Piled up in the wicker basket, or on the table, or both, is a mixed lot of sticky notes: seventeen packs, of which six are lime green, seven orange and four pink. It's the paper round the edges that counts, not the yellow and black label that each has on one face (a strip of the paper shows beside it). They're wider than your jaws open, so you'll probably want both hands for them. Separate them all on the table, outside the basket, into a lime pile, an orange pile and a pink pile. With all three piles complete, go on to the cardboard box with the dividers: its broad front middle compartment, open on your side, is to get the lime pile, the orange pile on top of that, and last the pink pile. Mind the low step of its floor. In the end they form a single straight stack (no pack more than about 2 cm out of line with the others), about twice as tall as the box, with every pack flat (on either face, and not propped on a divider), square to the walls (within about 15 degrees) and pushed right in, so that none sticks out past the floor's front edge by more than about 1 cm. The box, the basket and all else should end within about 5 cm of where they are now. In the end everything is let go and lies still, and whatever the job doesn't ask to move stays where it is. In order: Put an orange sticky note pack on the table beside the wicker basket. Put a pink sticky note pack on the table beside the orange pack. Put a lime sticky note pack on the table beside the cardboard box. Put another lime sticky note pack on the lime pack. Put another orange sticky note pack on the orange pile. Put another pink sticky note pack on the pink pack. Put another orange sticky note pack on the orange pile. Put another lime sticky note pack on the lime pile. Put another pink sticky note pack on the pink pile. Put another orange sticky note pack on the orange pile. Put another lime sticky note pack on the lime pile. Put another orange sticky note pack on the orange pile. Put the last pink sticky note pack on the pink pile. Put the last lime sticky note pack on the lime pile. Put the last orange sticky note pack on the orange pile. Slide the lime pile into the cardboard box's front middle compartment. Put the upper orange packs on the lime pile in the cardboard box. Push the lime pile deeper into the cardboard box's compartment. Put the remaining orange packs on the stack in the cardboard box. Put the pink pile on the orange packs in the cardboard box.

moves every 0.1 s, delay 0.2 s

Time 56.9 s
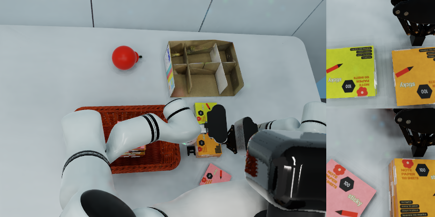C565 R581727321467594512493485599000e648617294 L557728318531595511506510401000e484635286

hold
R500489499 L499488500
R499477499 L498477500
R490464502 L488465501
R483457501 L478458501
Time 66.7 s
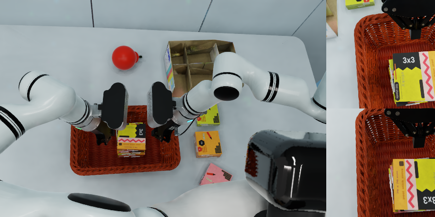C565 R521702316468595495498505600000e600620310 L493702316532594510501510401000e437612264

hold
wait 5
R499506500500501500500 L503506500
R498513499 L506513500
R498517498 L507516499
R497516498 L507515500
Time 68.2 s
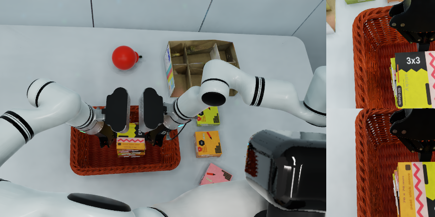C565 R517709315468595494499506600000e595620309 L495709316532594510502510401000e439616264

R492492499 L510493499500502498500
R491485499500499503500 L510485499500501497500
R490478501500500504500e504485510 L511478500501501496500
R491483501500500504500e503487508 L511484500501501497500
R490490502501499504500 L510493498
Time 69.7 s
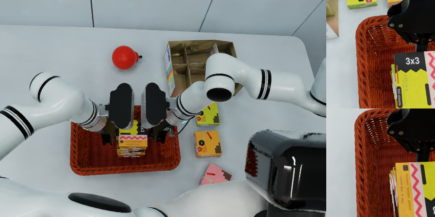C565 R520704316469595494499505600000e598616312 L498704316531595510502510401000e440615266

R544500505 L564498503501502497500
R545500505 L566498503501502497500
R546501505500500503500 L567499502501502497500e541527521
R546501505500500503500 L566500502501501496500e545527518
R546504505 L566502501501500496500
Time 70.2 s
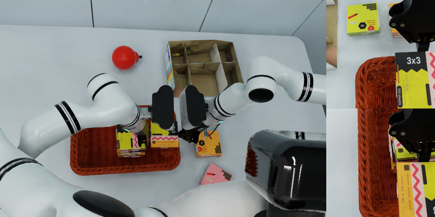C565 R544705317469595494496505600000e620616311 L521706318530595511505510401000e452624278

R545506504499500503500 L565505501501501497500
R543513503 L563511500500502497500
R540519504 L561517500500501497500
R530527503500502502500 L551524499501501496500
R521533501 L541528498501502496500
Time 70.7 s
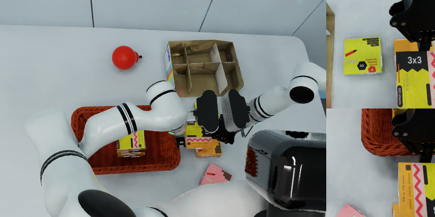C565 R570711319468595492493506600000e640614303 L548712319530595511507510401000e474633285

R506527499 L526523498
R497520498 L517516498
R500510499500500501500 L503508499500500499500e498495507
R507504499500500500500 L494502497500500500500e490492509
R506501500 L494498501
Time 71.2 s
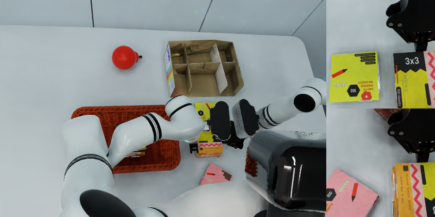C565 R580725320469595493494505600000e643619297 L558725319531594511507510401000e485637284

R505501500 L496499501
R502500500
hold
hold
hold
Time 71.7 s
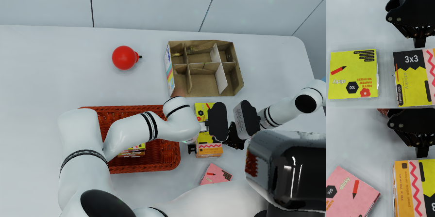C565 R581725320468595493493505600000e644619297 L557725319532594512506510401000e483635286

hold
R499487500 L499487500
R497474500 L497475500
R486462502 L484462501
R475455501500500499500 L470456500
R458462500 L452466501501501502500
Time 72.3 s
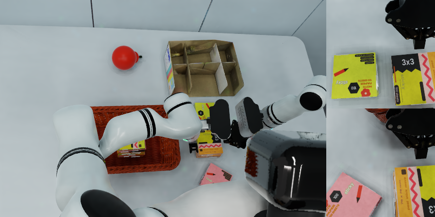C565 R580718319468594492495506600000e645616298 L556717318532594511506510401000e479633287

R449473499502499500500 L442477500
R441485495 L435489499500500501500
R438493494501498501500 L434495499
R437498494 L433501498499499501500
R437500493500499500500 L435502498e465488463
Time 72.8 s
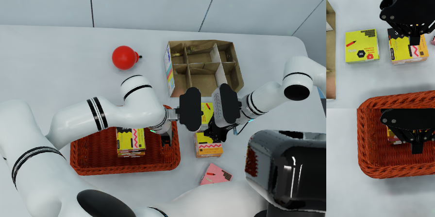C565 R557704319468595494498506600000e633612308 L531704317532594511502511401000e457624283

R438501492 L436502498500499501500e471489461
R438501492500500501500e442510500 L436504495499499500500
R450501493e453507497 L449503497
R463502492 L461502499499498501500
R481501495 L482501499
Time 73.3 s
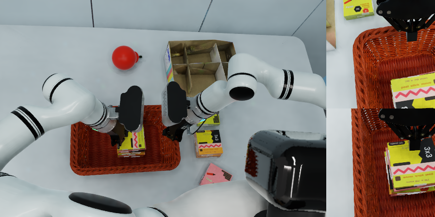C565 R528704317468595495500506600000e607616313 L500704316532594510500511401000e440617267

R492499497 L493500500
hold
hold
hold
hold
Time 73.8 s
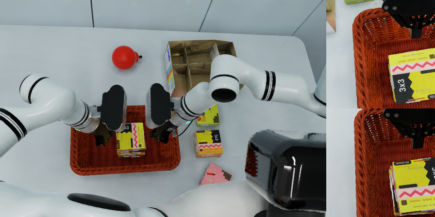C565 R521705316468594494499506600000e599617312 L492705316531594510501510401000e437614263

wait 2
R499501501503499499500 L501501501502499500500
R499503502505498500500 L501502500503498500500
R497504502506495500500 L500504499504496500500
R497504503507495500500 L500505498505495500500
R496506503508495501500 L501508497504495500500
R495508503508494501500 L502510497504495500500
R496512501505497501500e496500499 L503512498503497500500
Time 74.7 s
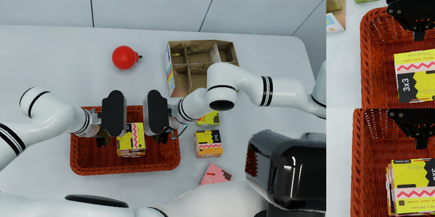C565 R520706317468595502493496600000e598617312 L492706316530593519507517402000e437616258

R495514499e495500499 L504515498
R494507501 L505510500
R493501499 L507503500
R493499498 L508500501
R493498499 L509499500
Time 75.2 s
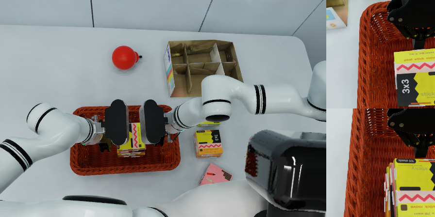C565 R518711318468594507490490599000e596618311 L494711316530593523511521403000e439620254

R493495499500499501500 L508496500
R492492498500499503500 L509493500500501497500
R491484498499499503500e500488507 L510485501501501497500
R490478498499499504500e500484509 L510478502501501497500
R489483499500499504500 L510485501501501497500
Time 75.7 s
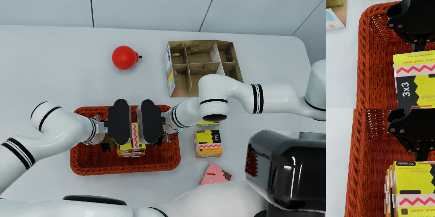C565 R517710318469595506490490599000e594617311 L495710316529593522511520403000e439620254

R490491499501499503500 L510493501e502503498
R490495497 L510496500
R491495497500499503500 L511497499
R491496497499499503500 L511497500
R491496497499499503500 L511497500
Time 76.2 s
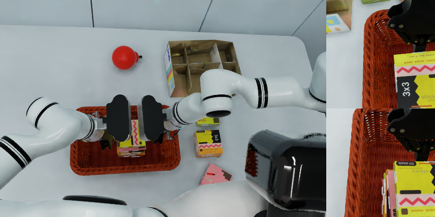C565 R517706318468594507490489599000e594613313 L495706316529593523511521403000e438619254

R491496497500500503500 L511497500
R490495497500500503500 L510497500
R491495497500499503500 L511497500
R501496502499499503500 L521497505
R512496507499499503500 L532497510
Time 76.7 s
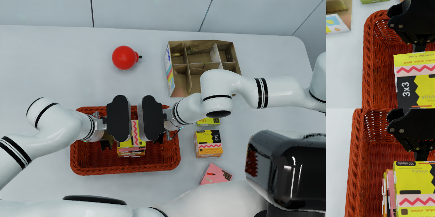C565 R517706318468595507490489599000e596613314 L495706316529593523511521403000e439620255

R527496515500501503500 L547496518501503497500
R536495519500501503500 L556496522501503497500
R541495522500501503500 L561495525501503497500
R542495523499502503500 L562495525501504498500
R543496523499502503500 L563495525501504498500e545518536
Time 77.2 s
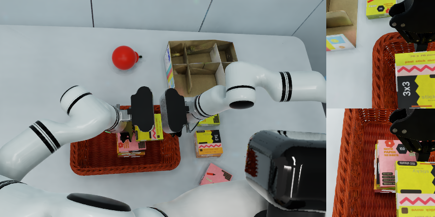C565 R532706325468595507489489599000e609611315 L510706323529593522511520403000e447626266

R543496523500502503500 L564495524501503497500e548516532
R544498523500503503500 L565498523501502497500
R543500523500503503500 L563499523501503497500
R542507524500503503500 L562504522501504497500
R540512523500503503500 L561509522501503497500
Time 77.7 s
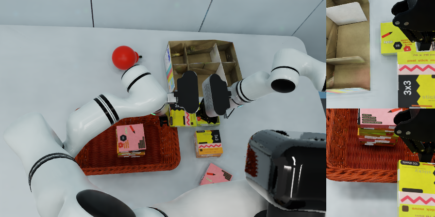C565 R558706336468594507490490599000e629607312 L535707336529593522509520402000e469632284

R533519518499504502500 L554516517501502497500
R525524515499504502500 L546520513501503497500
R514529509499503503500e497526488 L534525507501502497500
R507532505499502503500e492529489 L528528504
R499529497 L520524500e523495504
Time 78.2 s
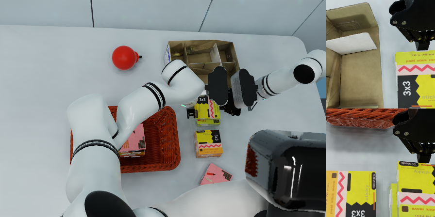C565 R578716346468594508492489599000e638611307 L556717346530593522507521402000e490631292

R494523496 L515517499e517494504
R499512499500501501500 L502508501500501499500
R508505499500501499500 L493502499500500501500
R507501500 L495500499
R504500500 L496501500
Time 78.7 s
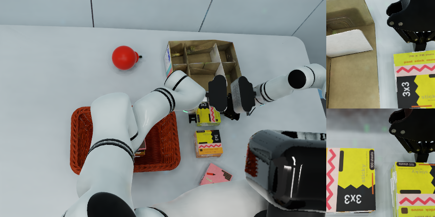C565 R582727347467594508493490599000e634619303 L559727346531593521506521402000e498630293

hold
R502501500
R502501500
R502501500
hold
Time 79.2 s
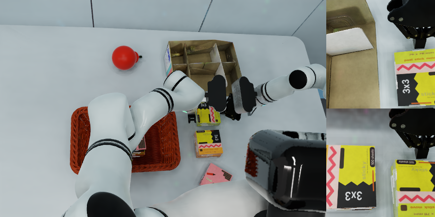C565 R582727347468594508493490599000e635619304 L558727346531593522506521402000e496630293

hold
R499488499 L498488499
R498476499 L496476499
R488462497 L484465495
R479455492 L472459490
R465460487501497500500 L457466485
R459469483501497500500 L449474482500498501500e445494487
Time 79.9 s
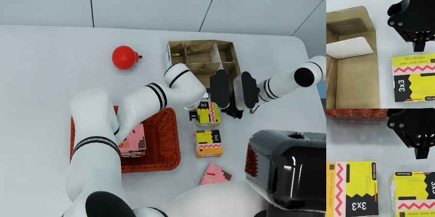C565 R579717344468594507496491599000e638613305 L556715344531593521506520402000e487629293

R451480479501496500500e480499511 L442485478
R448486478501496500500e473507511 L442490477
R445493473500496500500 L440497474
R444496473501496501500 L441499474500498501500
R443498473501496501500 L442501474500497500500e461496452
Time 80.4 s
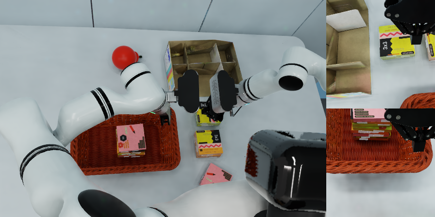C565 R557705335468595507494490599000e630609311 L531704333531593522506521402000e461626284

R443499472500496500500 L443501475e466494449
R445501473500497500500 L444504473499496500500
R447503473 L446505474499496500500
R459506478 L458508479
R469509483500497500500 L469510486
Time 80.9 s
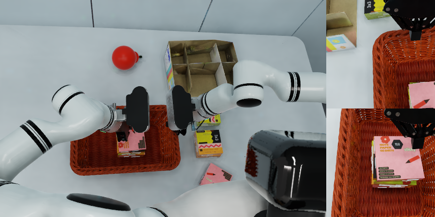C565 R530705323468594507492490599000e610613314 L502704320530592523509521403000e442622262

R484506492 L485506493
R494501495 L495502498e501503494
Le502504498
hold
hold
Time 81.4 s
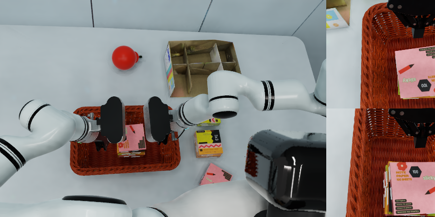C565 R520707318467594506489490599000e598616312 L492707316530593523510521403000e438618252

hold
R498507500500498500500 L503506498500498500500
R497513501500495500500 L506512497500496500500
R497516499499497500500 L508515497500497500500
R496516498 L507515500
R495510497 L507509501
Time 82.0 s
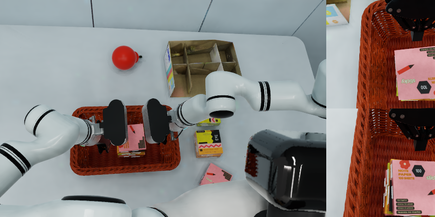C565 R519710319467594506485489598000e597617312 L493711315528593524514521403000e439621251

R494503497 L507502501
R492499497 L508499501
R491498498e492493503 L508498501
R493496497500499502500e495491504 L508495501500500499500
R491491498500499503500 L509492501501501497500
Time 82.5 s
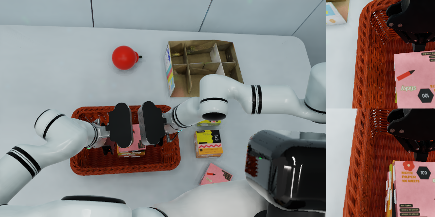C565 R517714318468595505485490598000e595618310 L495714315528593524515521403000e442624252

R490483499499500503500 L510484502501501497500
R489477498499500504500 L510478502501500497500
R490483498500499504500 L510484502501501497500
R491491497500499503500 L510493502501501497500
R491495497 L510496502501501497500e503504499
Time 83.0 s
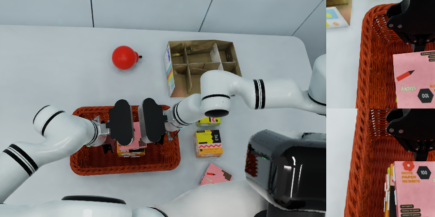C565 R517709318468595505485490598000e594614313 L495709315528593524516520403000e441623252

R490495497499499503500 L510496502
R490495497499499503500 L510496501
R490495497499500503500 L510496501
R490495497499500503500 L510496501
R490495497499500503500 L510497501
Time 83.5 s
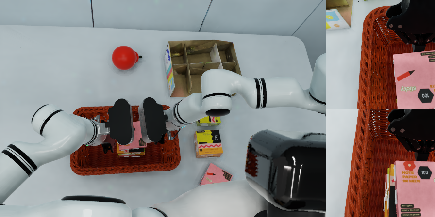C565 R517709318468595505485490598000e595614313 L495708315528593524515521403000e441623252

R499490495499502504500 L519491501500503498500
R508485493499504504500 L527485500500506498500
R526487491500508504500 L545486501501511497500
R537490490500511506500 L557490501501513497500
R544494489500511506500 L565492499501515496500
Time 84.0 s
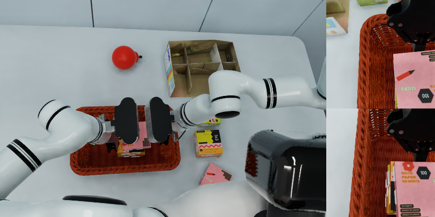C565 R522706317467594507491490599000e601613313 L500706315528593522510520403000e442623256

R546495489500513506500 L567493499502516496500e530520530
R545496485500513506500 L566495494501516496500e534521528
R544496482500513506500 L566495490500516497500
R542496478501513506500 L565495485500516497500
R541496475501514506500e553519443 L564495482500516496500
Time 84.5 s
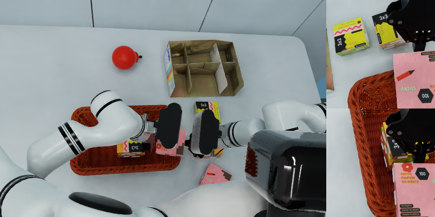C565 R548705310464592515515490598000e629618306 L526705313533593515486520403000e454631270

R538496471501514506500e551517430 L562496477499516496500
R537497469501514506500 L560495473500516497500
R532503471501513506500 L555501473500515497500e536509511
R527508475501511505500e527493420 L550507475499513496500
R518513482501508504500e514494431 L540512479499509496500
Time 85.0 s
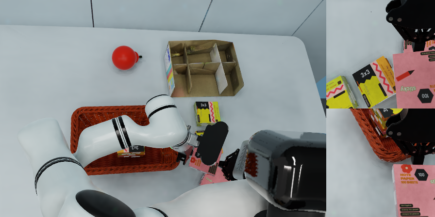C565 R571706296464589526539489591000e652624277 L551706304536593506462520410000e471635281

R511517486501507504500 L533514483499507496500
R505519491501504504500 L526516487499505497500e513500505
R501519494501503503500 L522518489499504497500e510498506
R498520498501501503500e491507475 L518519491499503497500
R495522499501501503500e488509477 L515521492499502497500
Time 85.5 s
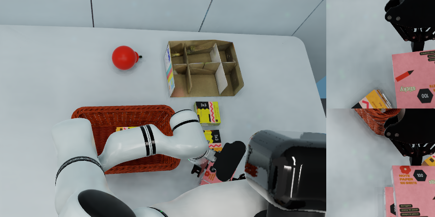C565 R582716287465588532551489586000e658622250 L563717298536593501451520415000e481637282

R493519498500502503500 L513518492499502497500
R490515500501500503500 L511515494499501497500e505499504
R498509499501500502500 L503507500500500498500e499494509
R504503495500500501500 L495500506501500500500
R504500496 L496499505
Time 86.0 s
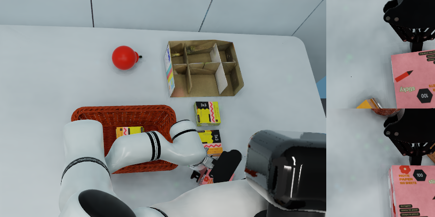C565 R584727285465588532552489585000e655625243 L565728297537593500449520417000e484638282

R504501498 L499500502
R502501499
hold
hold
hold
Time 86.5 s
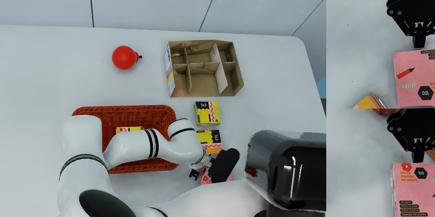C565 R585728284464588532552490585000e655624242 L564728298537593501449521417000e482636284

hold
R500487501 L499486500
R499473502 L498473501
R490458507499496499500 L489459507500497499500
R485450513499493498500 L478451511500494500500
R469458528500489499500e496512551 L461463520501490501500
R460473535499486498500e480524569 L449476526501487501500
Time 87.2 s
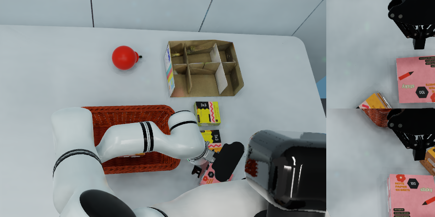C565 R583715286465589530550490586000e657622248 L562714299538592501452521415000e477633286

R447485538499484498500 L439491527500484502500
R442493538500482498500 L439499525500483501500
R440497535500482498500 L436503519499483501500
R439497531500482497500 L435502514499483501500e463495460
R436497524500482497500 L434502508500482501500e467495454
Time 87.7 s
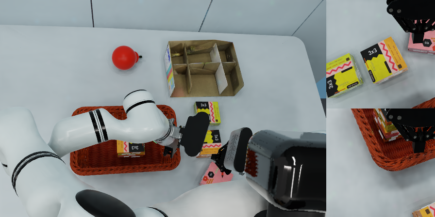C565 R562706304464591519526490596000e644628282 L537705311536593511475521406000e457627280

R434498519500482497500 L434503501499482500500
R435500514500482497500 L435504499499483500500
R435501512500483497500 L436505498499483501500
R450506508500488498500 L451510496499488501500e490496464
R463510503500492499500 L465515496500492501500e498503472
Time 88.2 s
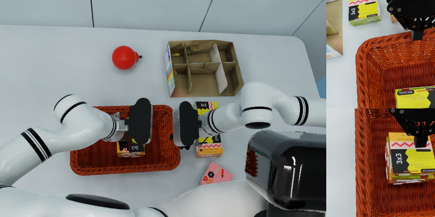C565 R533707317466594508495490599000e615625306 L505706315531592521505521402000e442622260

R483508499500496499500 L486510495499495499500
R492501497e492495502 L496503498
R498500498e498496503
hold
hold
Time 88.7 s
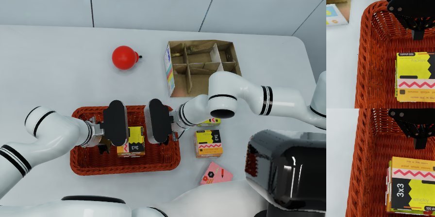C565 R520710318467594505485490598000e600622308 L493710314529593524515520403000e439621251

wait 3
R498504497500503500500 L499504501500503500500
R496509494500506500500 L499508502500507500500
R494515493499505500500 L502514501500505500500
R493519494 L505518501500502500500
R493513496e490498499 L508512499
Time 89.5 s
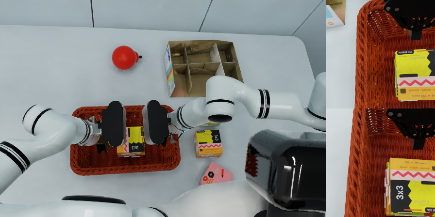C565 R519712318468594507491489599000e598623308 L492712315530593522509521403000e439621252

R493504496e491493503 L509503500
R491497499 L509499500
R493498500 L509499499
R493496498500500501500 L508496499500501499500
R492493497 L509493499500501497500
